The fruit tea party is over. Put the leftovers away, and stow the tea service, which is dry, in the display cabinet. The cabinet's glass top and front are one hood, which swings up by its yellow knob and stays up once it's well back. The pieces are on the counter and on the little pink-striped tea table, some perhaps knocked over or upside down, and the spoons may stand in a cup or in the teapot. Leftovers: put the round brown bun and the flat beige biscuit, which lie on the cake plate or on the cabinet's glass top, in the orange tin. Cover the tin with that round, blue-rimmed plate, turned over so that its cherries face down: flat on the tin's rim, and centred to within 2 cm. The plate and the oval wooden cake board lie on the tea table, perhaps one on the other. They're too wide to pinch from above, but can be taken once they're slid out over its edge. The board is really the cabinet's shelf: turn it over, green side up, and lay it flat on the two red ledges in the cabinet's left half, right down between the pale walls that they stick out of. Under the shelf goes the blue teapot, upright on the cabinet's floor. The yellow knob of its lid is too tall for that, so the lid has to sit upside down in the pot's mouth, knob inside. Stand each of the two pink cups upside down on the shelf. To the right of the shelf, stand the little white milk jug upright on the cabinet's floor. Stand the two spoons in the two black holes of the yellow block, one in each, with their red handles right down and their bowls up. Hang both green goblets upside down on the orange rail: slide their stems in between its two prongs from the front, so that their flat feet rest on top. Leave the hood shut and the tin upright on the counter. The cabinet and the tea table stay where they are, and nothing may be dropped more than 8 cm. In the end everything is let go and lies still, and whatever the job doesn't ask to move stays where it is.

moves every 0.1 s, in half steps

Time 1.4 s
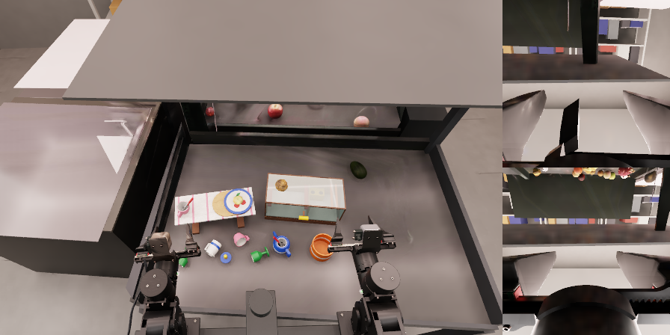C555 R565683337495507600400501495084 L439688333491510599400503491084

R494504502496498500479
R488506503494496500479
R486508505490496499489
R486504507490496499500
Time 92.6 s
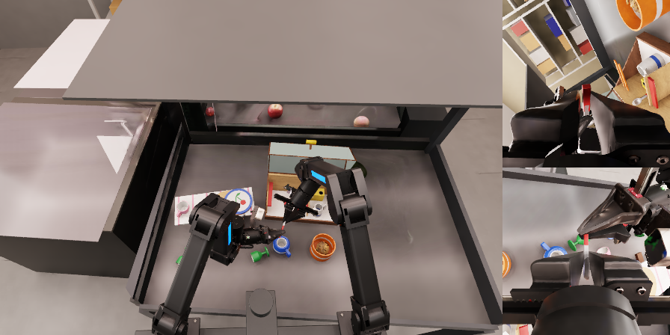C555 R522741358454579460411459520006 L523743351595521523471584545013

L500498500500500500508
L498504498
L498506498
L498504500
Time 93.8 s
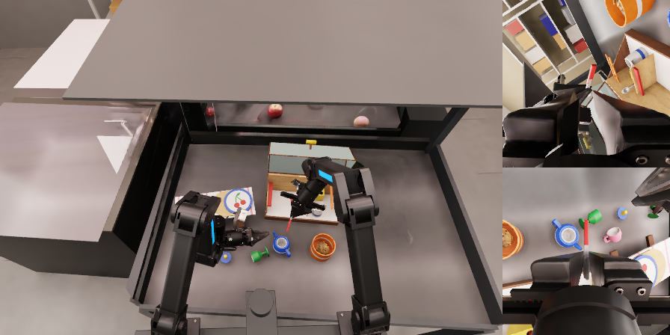C555 R530745366460588475409463516006 L507742348594525525467583544017

R546516540527502485494 L441520485503502520500
R550516545527504485494 L437526485503502522500
R552514547529504486494 L435530487503502524500
R550514545529502486494 L433532484503502524500
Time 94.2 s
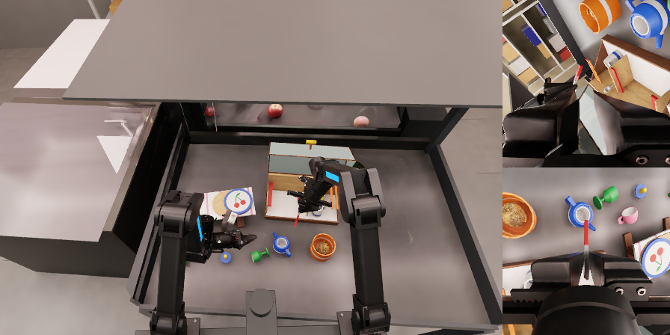C555 R539748372467594489406468514006 L495746347589537526455577545017

R552514545529502486494 L429534482503502526500
R536508534521500489495 L455524486501504518500
R536508534521500489494 L453526487501502520540
R540510538525500487494 L443528487503502522540
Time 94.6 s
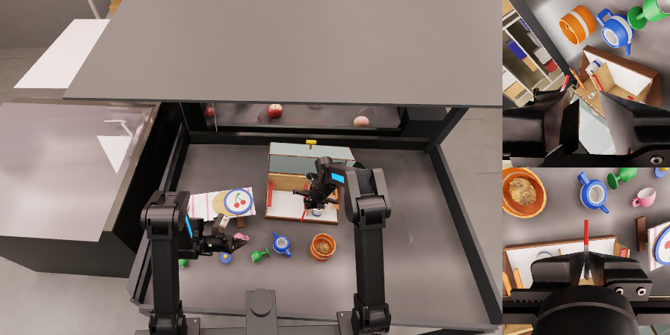C555 R546750378472596501405472512006 L485751344584548525446571545041

R550512547529502486495 L429534488503500528530
R536506536523502487495 L454524492503502520511
R534506538523500487494 L454524492503504520500
R538508542525500487495 L444528491503502522500
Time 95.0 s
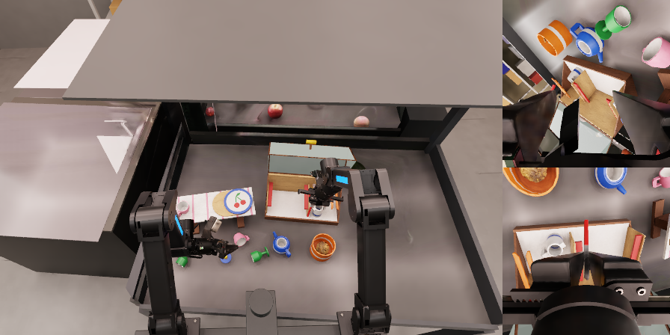C555 R552752384478597514403477510006 L474756343577559526437562547061

R547510551529502486495 L426534490501500526500
R536508536521502489495 L452524489501502518500
R530510536521502487495 L454524490501502520500
R532512542525502485495 L446528489501502524500
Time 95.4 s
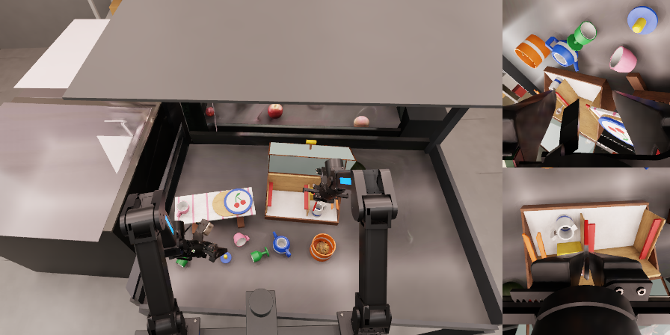C555 R558754390485595527402482509006 L464761342568568527429552547061

R539514550529502484495 L431536486501500528500
R532508538521502489495 L450526489501502518500
R526506539521502489495 L453528487499502518500
R526510545525502487495 L445532489501502522500
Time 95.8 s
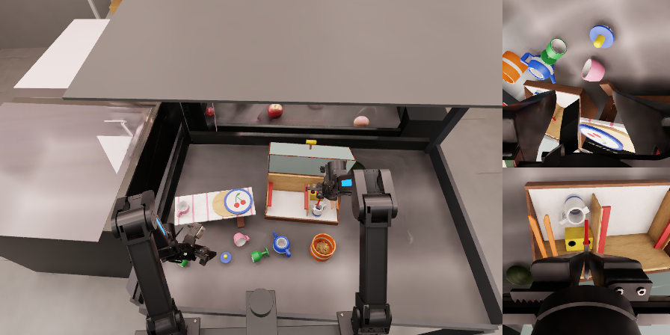C555 R563757397491592539401487508006 L453766341557577529422540547061

R529512552529504484495 L433538486501502526500
R524506537521504487495 L452526489499502520500
R518504541521502489495 L454528490499502520500
R515508549523502487495 L446534489499502522500
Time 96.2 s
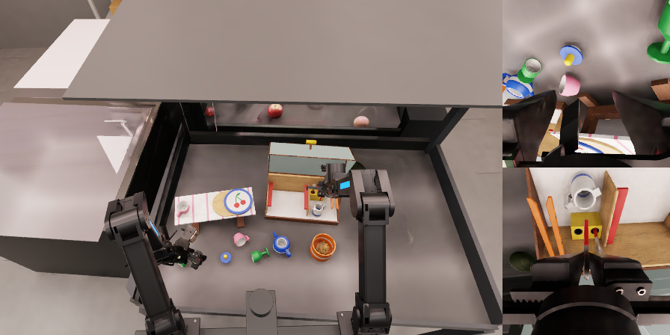C555 R567760403497587549401492508006 L442772339545584529417528548061

R517510557527504485495 L433540488501500526500
R512500545521502489495 L452526493501500518500
R506496536519502491495 L454528494501502518500
R504496534517502491495 L450534493501502520500
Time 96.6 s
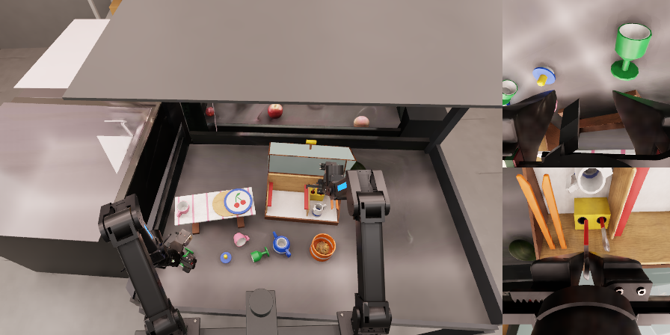C555 R568762409502582557400496509006 L432777338533589530414516548061

R504498532515502491495 L448536491501500522500
R505496528512502493495 L454530494501500518500
R505492522510502495495 L476516499501500510500
R503494516508500496495 L484516499500502508500
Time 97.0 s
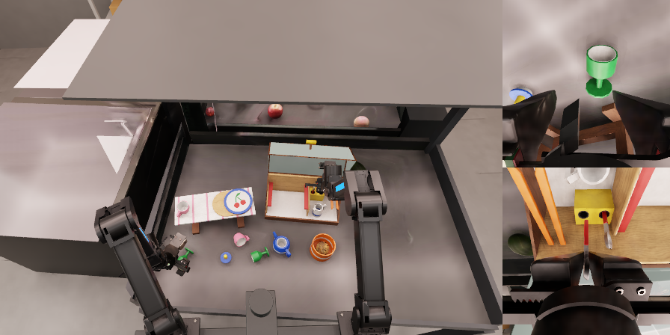C555 R569763412504579561400498510006 L424782338523592532412506547061

R501494512508500496495 L484518497500500506500
R501494512506500496495 L484520495500500506500
R501494512506500496495 L488518495500500506500
R503496510506502496495 L488514497
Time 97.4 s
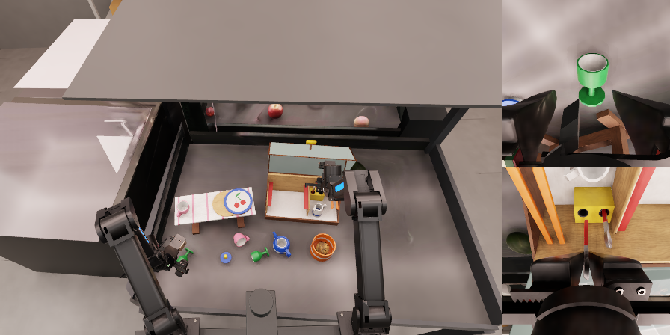C555 R569763413504579562400498509006 L421785338519593532412502548061

R503494510506502496495 L490512497498500504500
R503494512506502496495 L492512498
R501494510 L496514496498500502500
R501494510 L498514498
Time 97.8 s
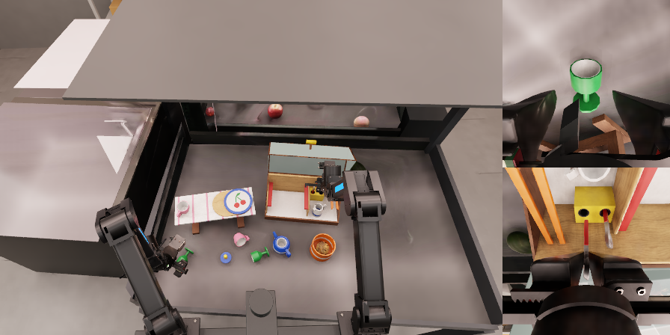C555 R569763413505578562400499509006 L420787338517593532412499548061

R501492510 L500510498
R504492508 L502506498
R502494506 L504504496
R500496504 L504504494
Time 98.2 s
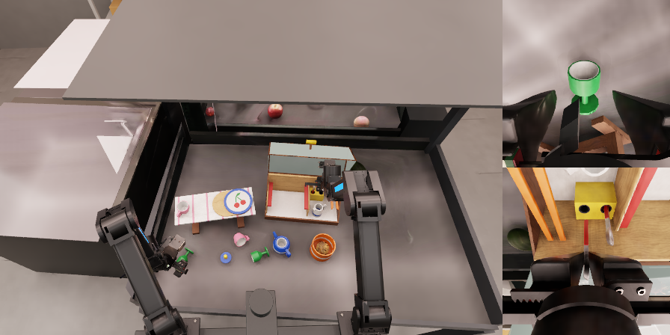C555 R569762414506577564401499510006 L419788338516593532412499548061

L502502494
L502502494
L504502496
L504502496
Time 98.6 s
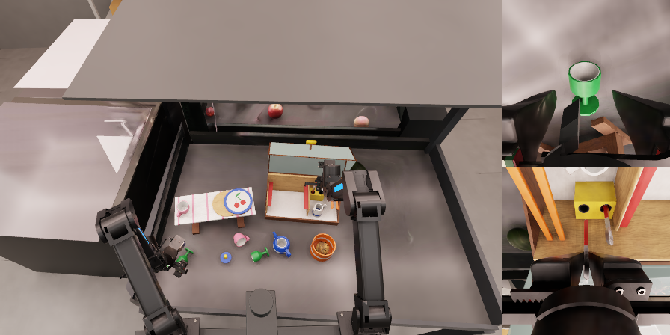C555 R569762414506577564401500510006 L419788338517593532412499548061

L502502498
hold
hold
hold
R500506500498498498495
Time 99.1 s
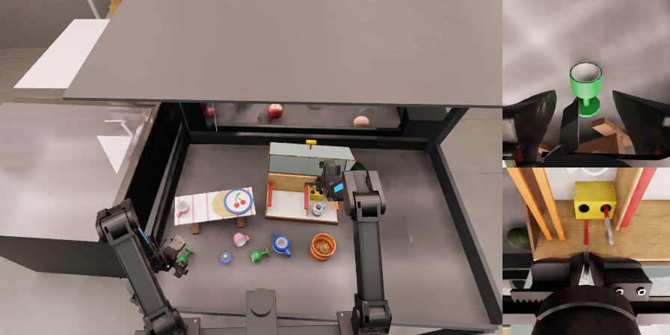C555 R569762414506577564400500510006 L419788338517594531412500548061

R498512500
R498520496494500496495
R498524494492500494495
R500526494492500494495
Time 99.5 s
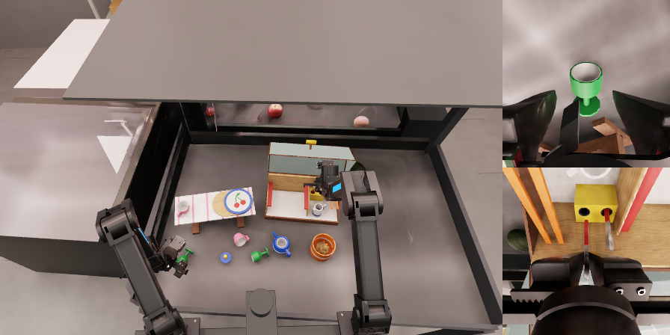C555 R568765415508578563401503510006 L420788338517593531412500548061

R502528494494500496495
R502522494
R500518494
R498516498
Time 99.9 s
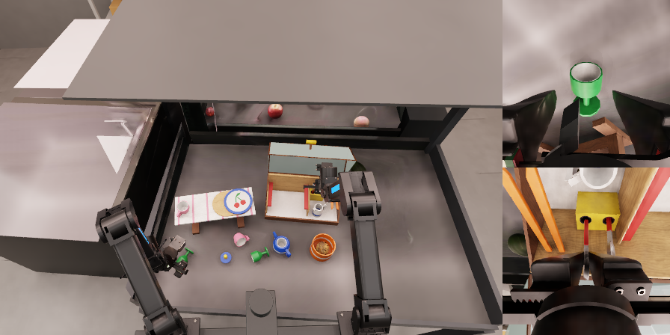C555 R569768414509579561401504510006 L420788338517593531412500548061

R498518498
R500520498
R500516500
R500512500
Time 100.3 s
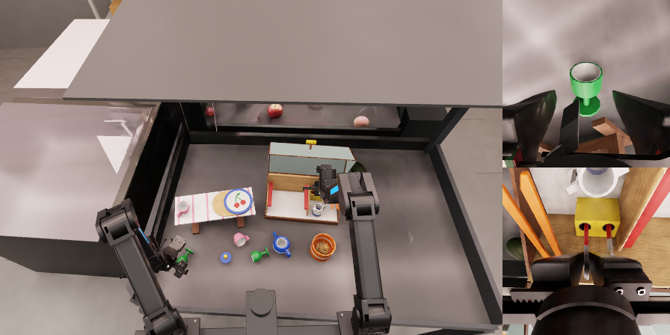C555 R569771414509579561401504510006 L420788338517593531412500548061

R500512500
R500508500
R500506498
R500502498500498500514
